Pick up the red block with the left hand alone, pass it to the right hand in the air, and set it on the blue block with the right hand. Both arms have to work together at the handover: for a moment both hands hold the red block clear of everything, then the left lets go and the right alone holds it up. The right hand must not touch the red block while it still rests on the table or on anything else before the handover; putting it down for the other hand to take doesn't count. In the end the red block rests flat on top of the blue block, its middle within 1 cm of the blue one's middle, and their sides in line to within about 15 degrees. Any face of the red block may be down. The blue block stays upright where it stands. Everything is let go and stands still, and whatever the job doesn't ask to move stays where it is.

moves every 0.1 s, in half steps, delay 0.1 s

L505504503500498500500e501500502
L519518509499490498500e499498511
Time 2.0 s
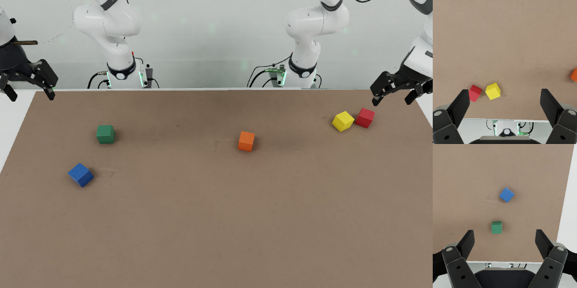C554 R397640375502600499400502497087e404589494 L622647384499600506400499493088e610591499

L540540523499478498500e501494525
L566566539499464496500e500492542
L586590562498452494500e496488562
L598608589496444493500e491484582
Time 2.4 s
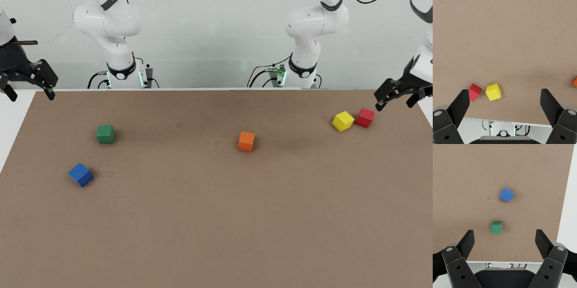C554 R397640375502600499400502497087e404589494 L628654385498600506402500482088e611591500

L602620617496436493500e485484601
L600630643496432493500e478486615
L590634661494430494500e474488621
L574638670494430494500e468492622
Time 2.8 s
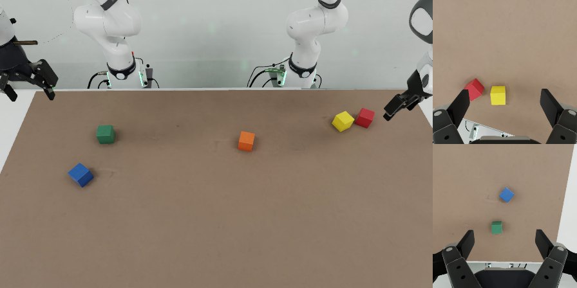C554 R397640375502600499400502497087e404589494 L645673398498600506413501451088e610589508

L555636674494432494500e466498621
L536628669494436494500e462502616
L520614657494444494500e462506608
L508594638492452494500e462508597
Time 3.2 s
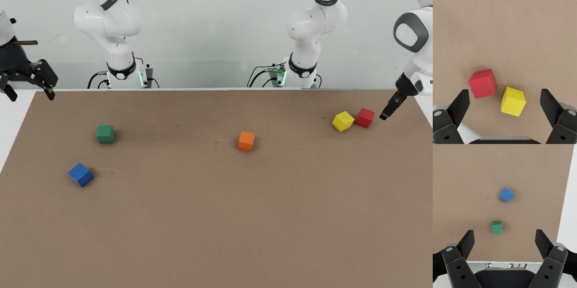C554 R397640375502600499400502497087e404589494 L655695421496600505435501424088e608589519

L500570611494462494500e467510583
L497542578494474494500e472508567
L496516547494484494500e480508550
L499498525496492493500
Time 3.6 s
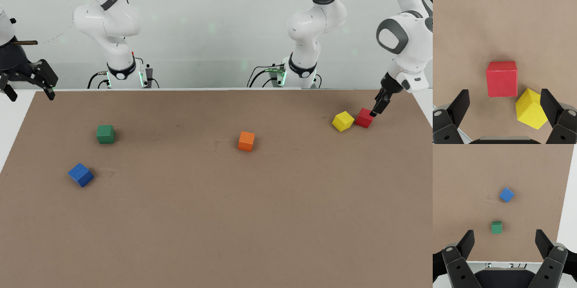C554 R397640375502600499400502497087e404589494 L655708436496600503451500413088e605589527

L502490514496496495500
L505488509496498495500
L505490509
L505490509
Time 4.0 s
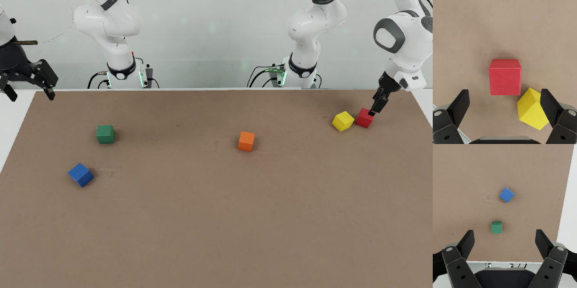C554 R397640375502600499400502497087e404589494 L655708437496600502452500412088e604589529

L503492510
L498494509
L497496505
L496498501
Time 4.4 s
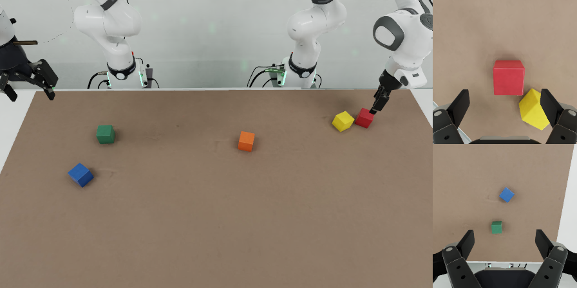C554 R397640375502600499400502497087e404589494 L656707438498600501453500412088e603590531

hold
L497502497
L498504494
L499504496
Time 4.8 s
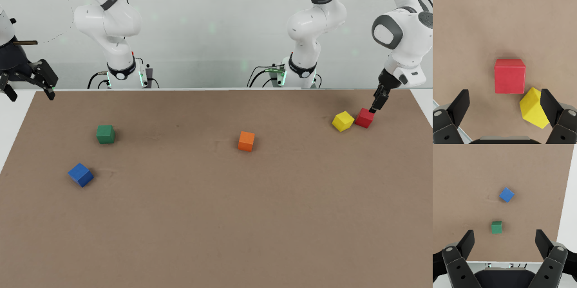C554 R397640375502600499400502497087e404589494 L655707439499600500453500412088e602590533

L499502496
L501502498
L501502498
L501502498
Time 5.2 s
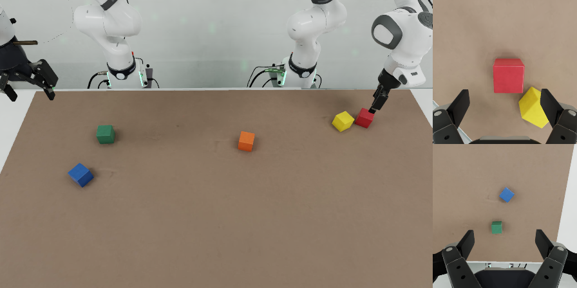C554 R397640375502600499400502497087e404589494 L655707438498600500453499412088e603590532

L501502498
L501528498
L501554498
L499580496
L499594498
L499590496
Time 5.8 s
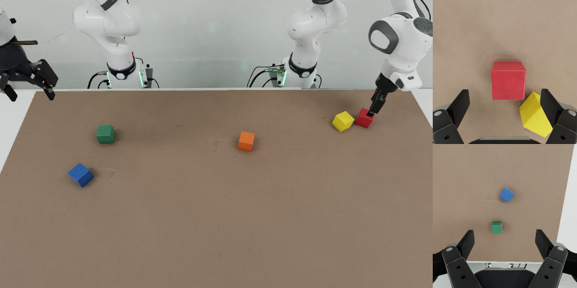C554 R397640375502600499400502497087e404589494 L655713438499600499453499412088e604589529

L499580496
L499552496
L501528496
L501510498
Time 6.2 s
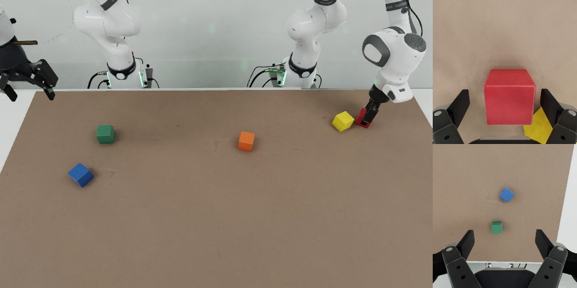C554 R397640375502600499400502497087e404589494 L655724438499600501452500412088e608588521

hold
L501498498501498502460
L501498496501498502460
L501498496501500502460
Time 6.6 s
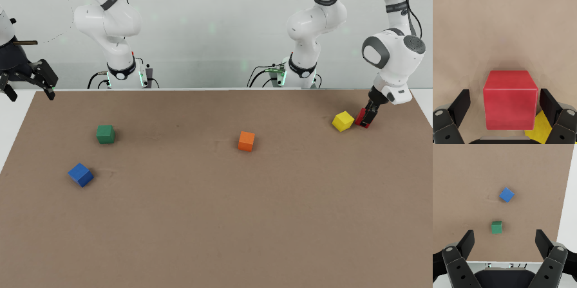C554 R397640375502600499400502497087e404589494 L655725438499600501452500412071e609588520

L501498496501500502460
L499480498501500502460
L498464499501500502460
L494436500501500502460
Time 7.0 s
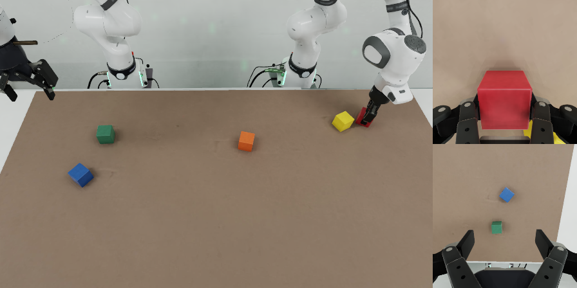C554 R397640375502600499400502497087e404589494 L655724438499600501452500412051e609588520

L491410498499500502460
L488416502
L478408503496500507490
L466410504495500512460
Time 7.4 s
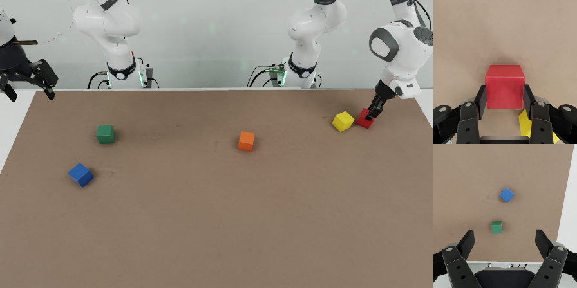C554 R397640375502600499400502497087e404589494 L656715436498600502452501412046e607589525

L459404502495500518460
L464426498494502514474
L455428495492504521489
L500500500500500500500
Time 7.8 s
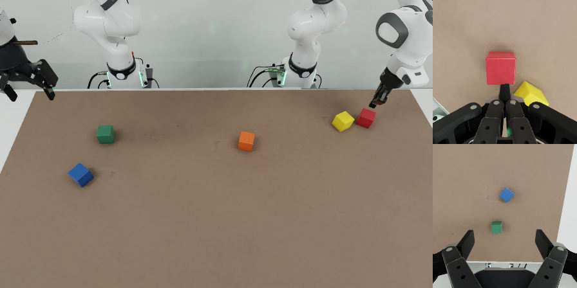C554 R397640375502600499400502497087e404589494 L652703436493600501454497411001e604590532

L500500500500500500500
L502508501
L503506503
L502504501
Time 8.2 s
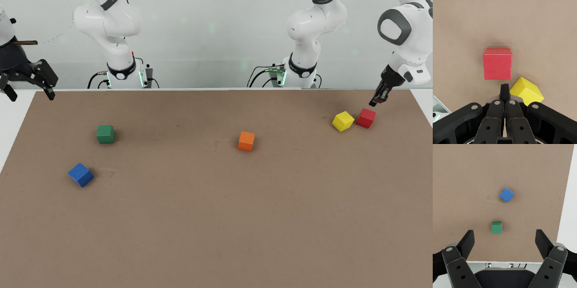C554 R397640375502600499400502497087e404589494 L651701436491600500454496411001e604590533

L502504501
L514510506500502492540
L524514510500502487540
L529518512501504483540
L526516515502502485540
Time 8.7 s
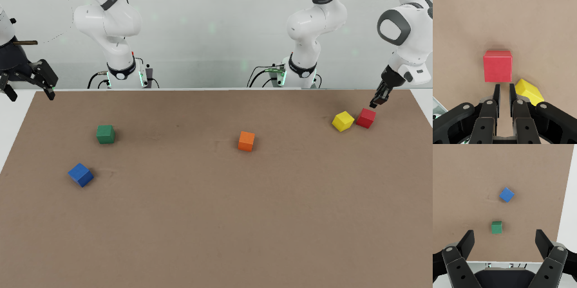C554 R397640375502600499400502497087e404589494 L653702435493600500453497412020e604590533

L519518513501502489540
L514520512502502491540
L514522511502502491537
L514526511502502491525
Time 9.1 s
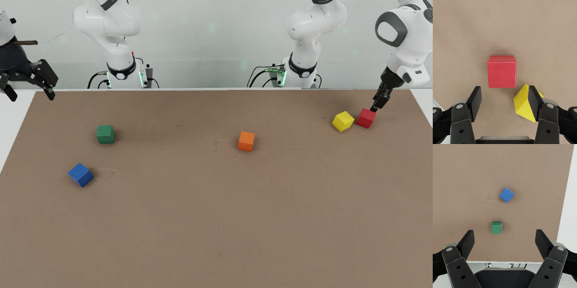C554 R397640375502600499400502497087e404589494 L654704436496600499452498412068e603590533

L514526511502502491513
L512522511503502491500
L511516509504500493500
L511510507502500493500
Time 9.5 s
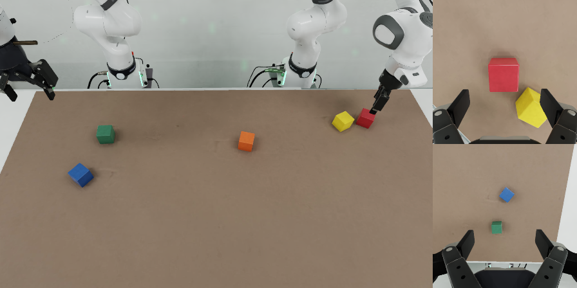C554 R397640375502600499400502497087e404589494 L655706437498600499452498412088e604590532

L511508507502500493500
L511506507503500495500
L511508509503500495500
L509506508
